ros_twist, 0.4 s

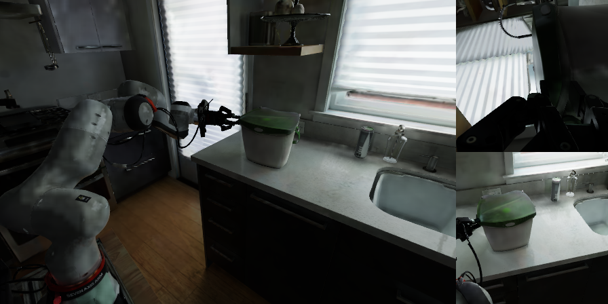R 776 162 206, 51 -86 -1, 16 11 -98, 29. Camera 23 -579 557, 61 66 -45, 73 -69 -2

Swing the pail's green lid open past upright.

twist: {linear: {x: -0.005, y: 0.010, z: 0.047}, angular: {x: -0.07, y: 0.26, z: -0.01}}
gripper: {position: 0.000}
